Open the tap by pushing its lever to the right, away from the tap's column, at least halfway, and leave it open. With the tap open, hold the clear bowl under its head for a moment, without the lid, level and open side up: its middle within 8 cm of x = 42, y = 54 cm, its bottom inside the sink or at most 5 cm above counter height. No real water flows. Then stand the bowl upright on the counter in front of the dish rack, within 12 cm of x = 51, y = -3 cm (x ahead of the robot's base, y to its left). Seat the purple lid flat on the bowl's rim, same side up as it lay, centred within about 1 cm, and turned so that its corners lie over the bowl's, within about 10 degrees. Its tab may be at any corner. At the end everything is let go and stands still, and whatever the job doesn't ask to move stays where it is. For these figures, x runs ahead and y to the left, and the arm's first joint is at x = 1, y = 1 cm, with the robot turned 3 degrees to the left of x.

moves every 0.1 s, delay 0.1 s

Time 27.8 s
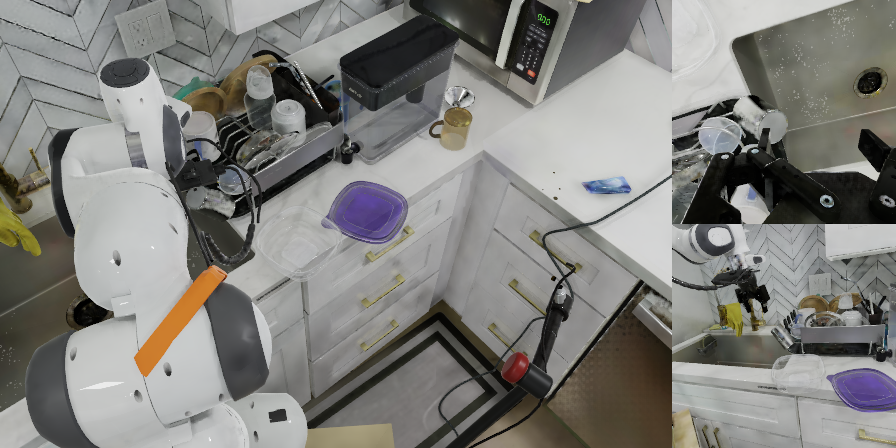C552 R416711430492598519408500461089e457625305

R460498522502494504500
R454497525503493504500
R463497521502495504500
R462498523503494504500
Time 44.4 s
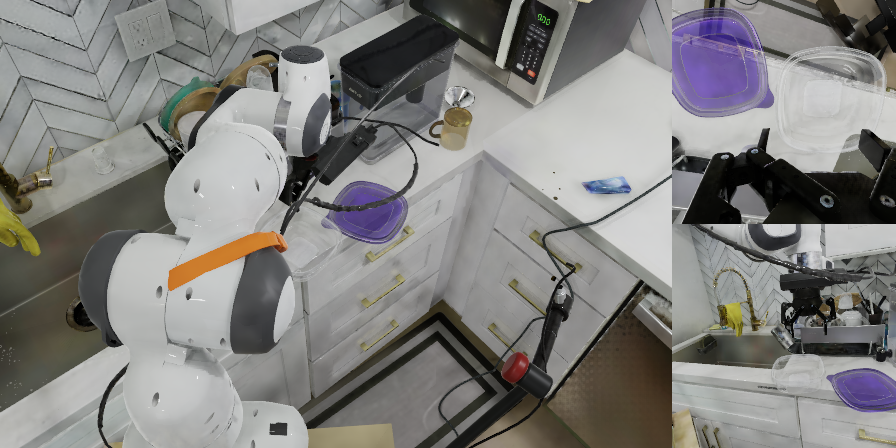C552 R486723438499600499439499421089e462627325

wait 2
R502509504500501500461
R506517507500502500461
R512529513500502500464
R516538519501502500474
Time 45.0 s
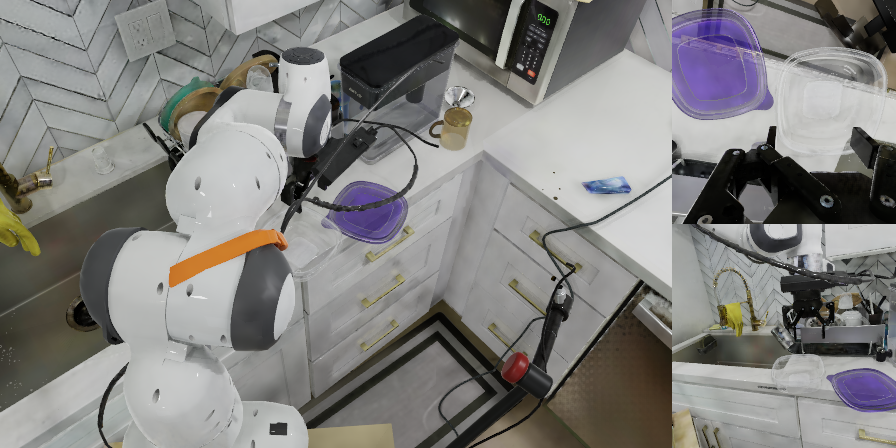C552 R487726439500600498438498422068e462627327

R515536519502501500483
R512537518502501501493
R509533515503500501500
R506527513503500502500
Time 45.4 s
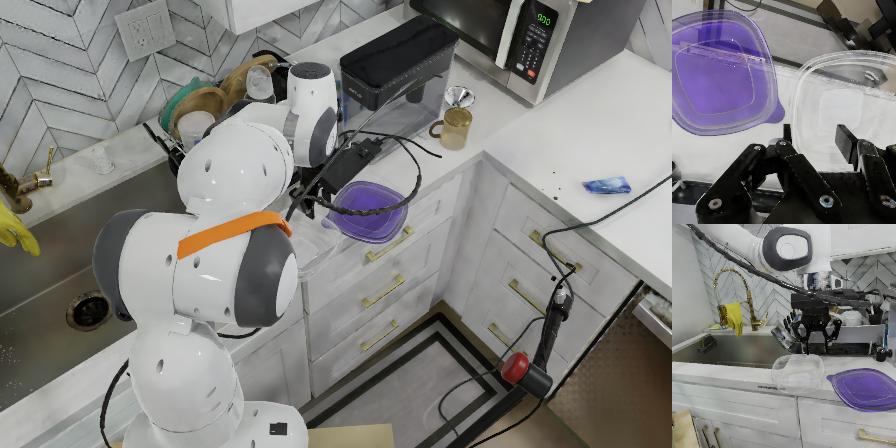C552 R490736442501600497437498423050e462629334

R504524510503499502500
R503520508504499503500
R502518506504499503500
R502515505504499503500
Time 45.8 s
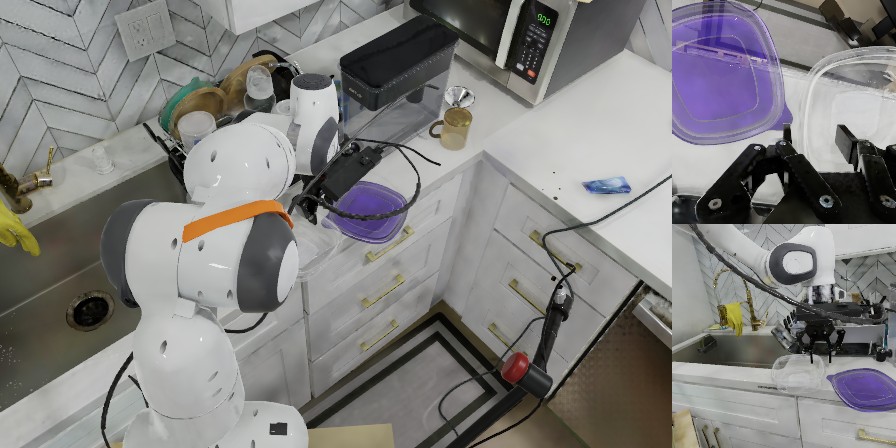C552 R491743444502600496436498423050e462630339

R502514503504499503500
R501513502504498503500
R501513501504498502500
R501513500503499502500
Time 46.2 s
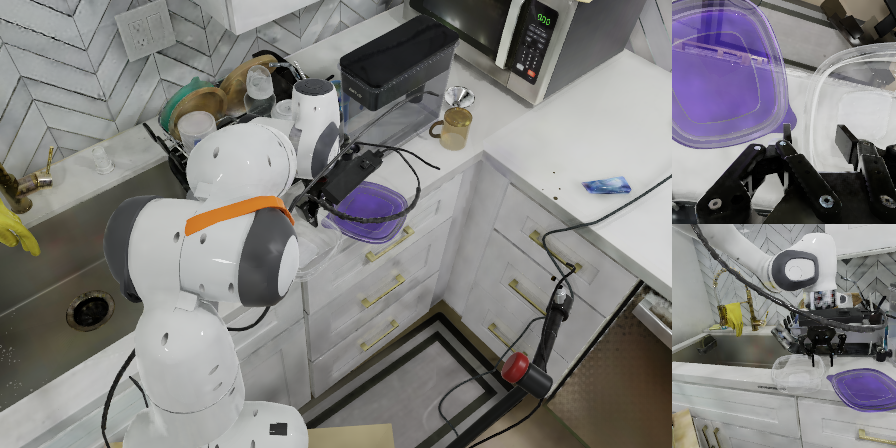C552 R492746445502600497436499423050e462631341

R501512500503499503500
R500509500503499503500
R500507501504499503500
R501505501504499502500
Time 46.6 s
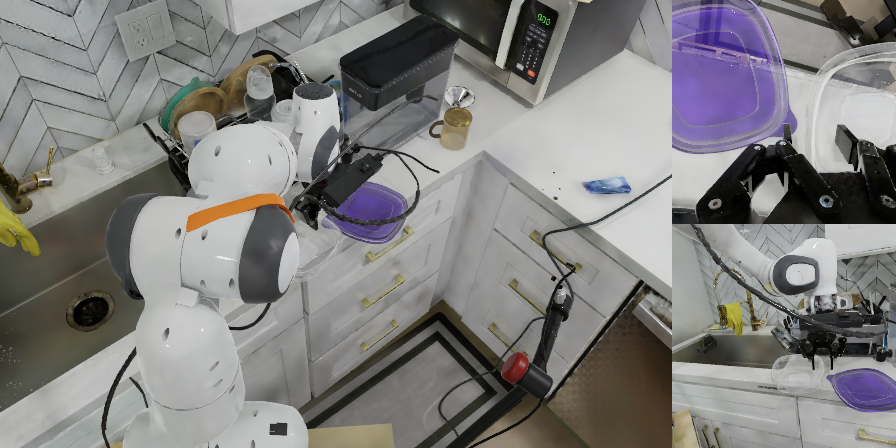C552 R492748445502600496436498423050e462632342

R501504500504499502500
R500504500504499503500
R500504499504499503500
R500503498503499502500
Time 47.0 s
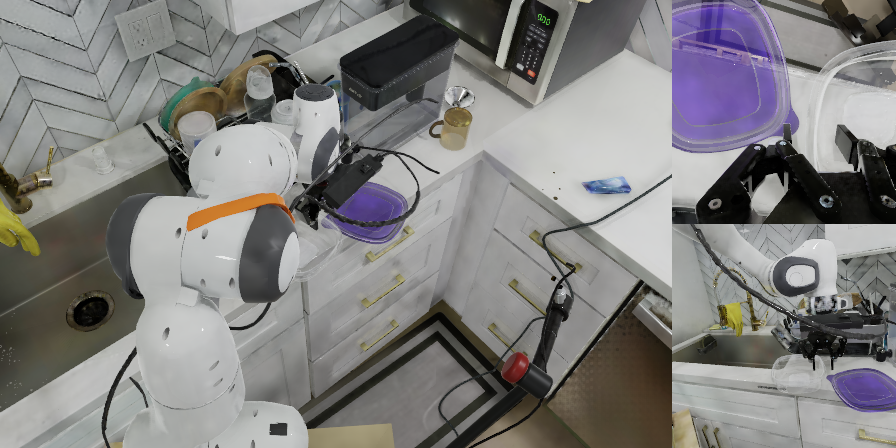C552 R492749445501600498436499423050e462632342

R500501498
R499498498
R497497499
R497496499
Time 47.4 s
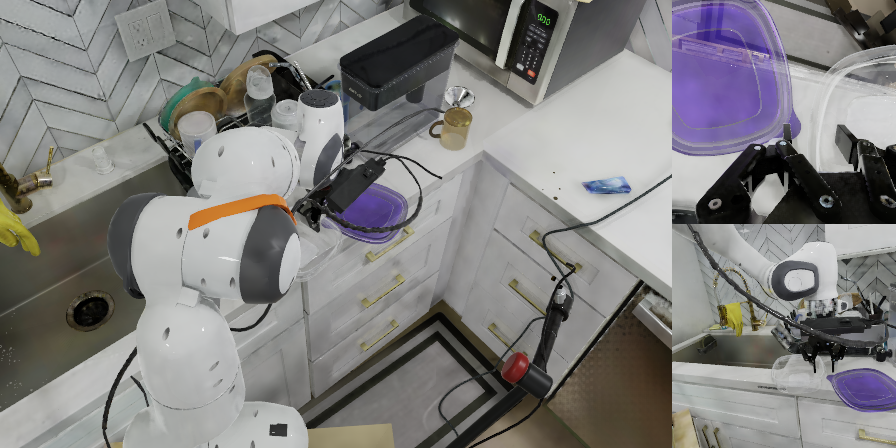C552 R492750445500600499437499423050e463631342

R498497499
R498498499
hold
hold
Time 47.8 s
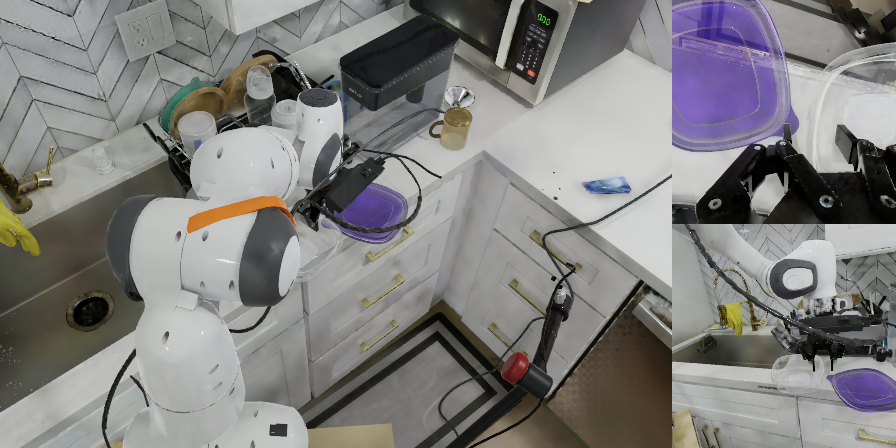C552 R492749445500600500437500422050e463631341

hold
hold
R501501500500500500460
R501501501500500500460
R501501501500500500460
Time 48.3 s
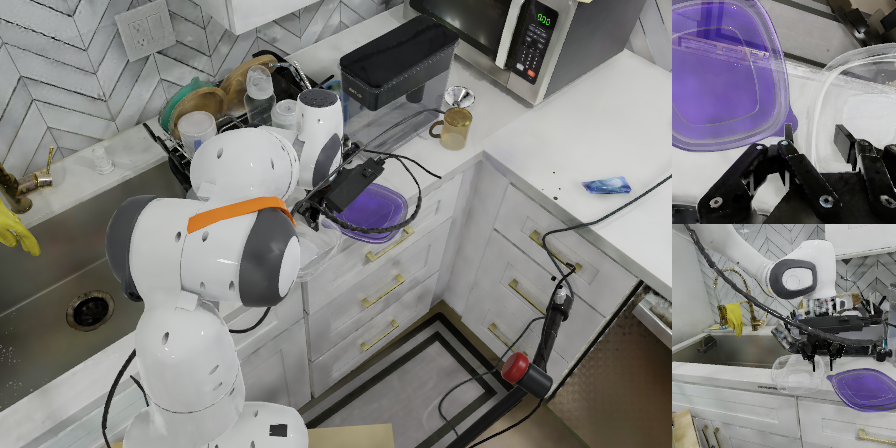C552 R492749444500600500437500423038e463631341

R500500501500500500463
R500500501500500500471
R500500501500500500481
R500500501500500500485
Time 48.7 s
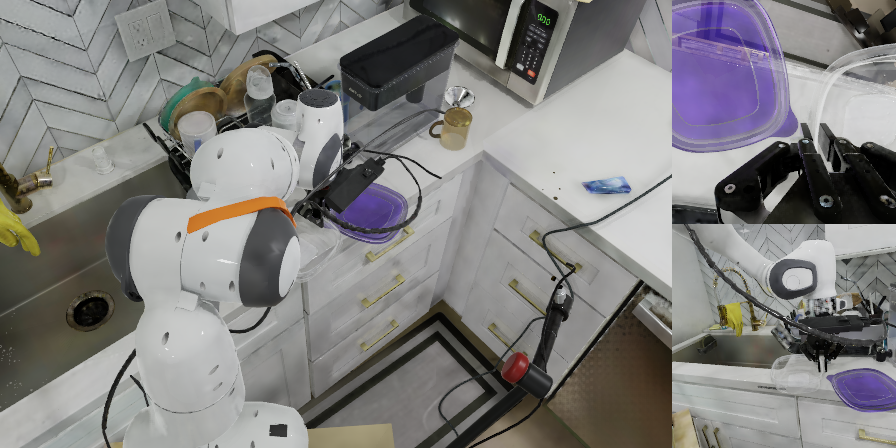C552 R492749444500600500437500423016e463631340

R500500501500500500485
R500500501500500500485
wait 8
R500489497
R500478493
R488467481500503500490
R475458469499507500490
R464466461498511500490
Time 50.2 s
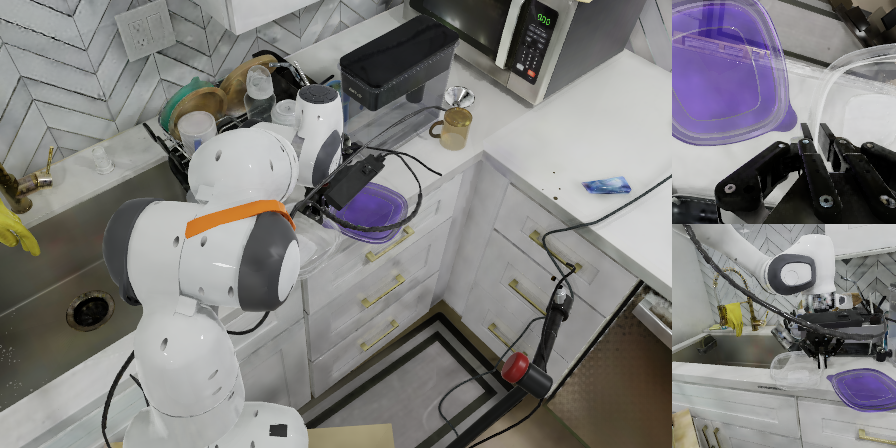C552 R490744444499600501436500424016e462630336

R458478457498513499490
R456490456498514498490
R467497463498511498490
R468499465498511498490
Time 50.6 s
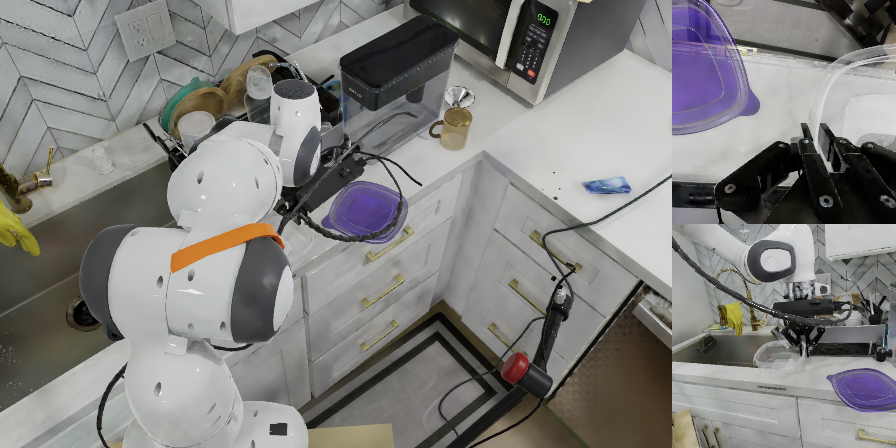C552 R477738435497600501428499431016e461627325

R468499468499512497490
R464499468499514497490
R470498473499511497490
R468498475500511497490
